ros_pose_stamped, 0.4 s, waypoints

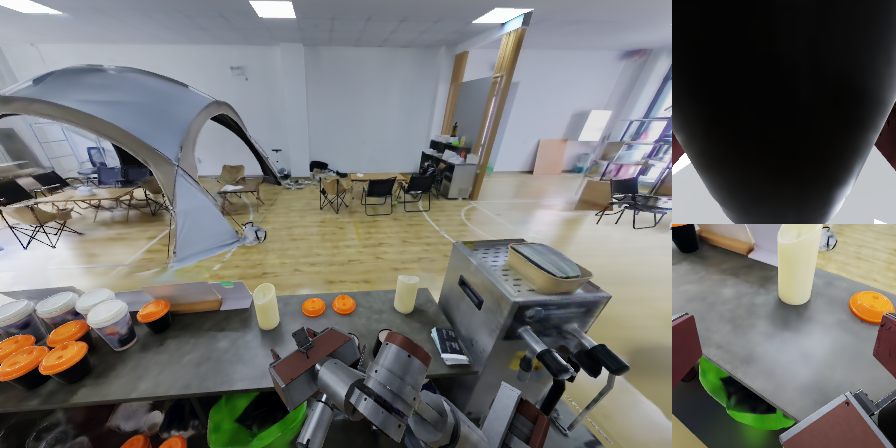R 405 101 189, 69 52 -50, 60 -80 1, 84. L 499 -39 54, 92 -39 0, 39 92 1, 84. Base. Camera 49 1 678, 90 0 -44, 0 -100 0
right_pose: {position: {x: 0.4048, y: 0.1009, z: 0.1885}, orientation: {x: -0.820, y: -0.277, z: -0.476, w: 0.156}}
right_gripper: {position: 0.0840}
left_pose: {position: {x: 0.4990, y: -0.0394, z: 0.0538}, orientation: {x: 0.146, y: 0.692, z: -0.137, w: 0.694}}
left_gripper: {position: 0.0836}
base: {forward: 0.0000, left: 0.0000, turn_left: 0.000}

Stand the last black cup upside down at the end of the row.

right_pose: {position: {x: 0.4048, y: 0.1008, z: 0.1885}, orientation: {x: -0.820, y: -0.277, z: -0.476, w: 0.156}}
left_pose: {position: {x: 0.4624, y: -0.0237, z: 0.0605}, orientation: {x: 0.145, y: 0.693, z: -0.137, w: 0.693}}
left_gripper: {position: 0.0840}
